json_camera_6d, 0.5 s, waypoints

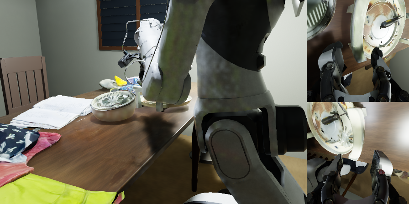R 179 -201 1365, -37 93 -1, 48 20 85, 56. L -26 -91 1037, -4 66 75, 44 -66 61, 49. Camera 332, 0 -97 -25
{"right": {"position": [0.179, -0.201, 1.365], "rotation": [-0.796, -0.313, 0.519, 0.480, 0.196, 0.855], "gripper": 0.056}, "left": {"position": [-0.026, -0.091, 1.037], "rotation": [-0.898, -0.354, 0.262, 0.439, -0.663, 0.607], "gripper": 0.049}}

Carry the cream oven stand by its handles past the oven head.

{"right": {"position": [0.150, -0.135, 1.369], "rotation": [-0.806, -0.300, 0.510, 0.447, 0.256, 0.857], "gripper": 0.056}, "left": {"position": [-0.030, -0.059, 1.072], "rotation": [-0.900, -0.347, 0.263, 0.434, -0.662, 0.612], "gripper": 0.050}}
